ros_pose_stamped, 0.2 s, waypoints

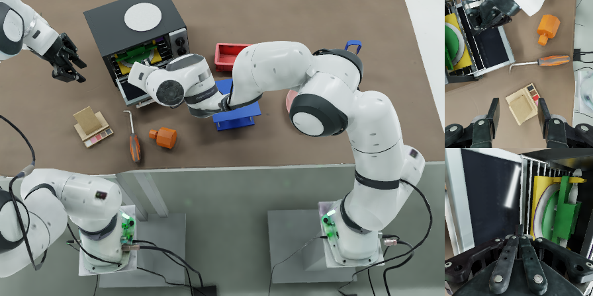R 460 259 107, 67 33 -67, 60 30 74, 0. L 335 406 291, 3 -34 -94, -100 -8 0, 45. Camera -317 18 1165, 42 0 -91, -2 -100 -1
right_pose: {position: {x: 0.4596, y: 0.2588, z: 0.1071}, orientation: {x: 0.482, y: 0.776, z: 0.346, w: 0.215}}
right_gripper: {position: 0.0000}
left_pose: {position: {x: 0.3354, y: 0.4061, z: 0.2910}, orientation: {x: 0.724, y: -0.668, z: 0.127, w: 0.117}}
left_gripper: {position: 0.0447}

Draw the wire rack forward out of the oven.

right_pose: {position: {x: 0.4245, y: 0.2401, z: 0.1065}, orientation: {x: 0.492, y: 0.772, z: 0.340, w: 0.216}}
left_pose: {position: {x: 0.3355, y: 0.4060, z: 0.2910}, orientation: {x: 0.722, y: -0.670, z: 0.127, w: 0.121}}
